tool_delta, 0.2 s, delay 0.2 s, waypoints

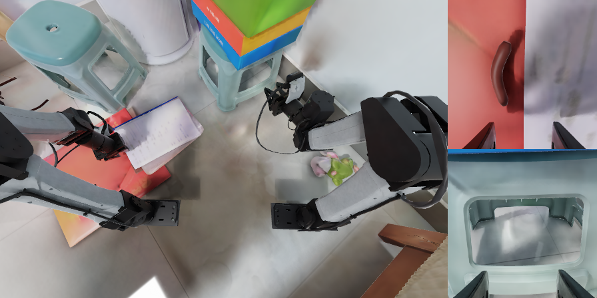R 182 479 363, -47 19 86, 88 1 48, 47. L -415 641 169, 1 100 0, 83 -1 56, 40. Camera 683, 1 96 27, 100 -2 0

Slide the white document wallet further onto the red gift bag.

R499500500499501500501 L494504502501498500501
